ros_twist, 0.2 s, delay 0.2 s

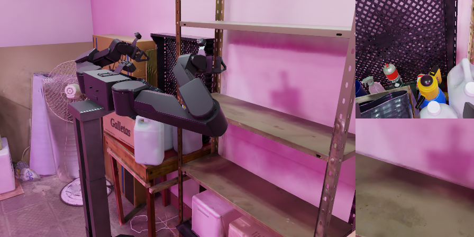R 361 -277 610, 94 16 -29, 22 -95 23, 96. L 353 297 594, 92 1 -40, -8 -97 -21, 79. Camera -502 -1208 848, 55 76 -34, 81 -59 0

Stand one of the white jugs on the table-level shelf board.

right_twist: {linear: {x: 0.028, y: 0.170, z: -0.208}, angular: {x: 0.26, y: -0.04, z: 0.83}}
right_gripper: {position: 0.096}
left_twist: {linear: {x: 0.040, y: -0.025, z: -0.271}, angular: {x: -0.24, y: 0.55, z: 0.16}}
left_gripper: {position: 0.047}
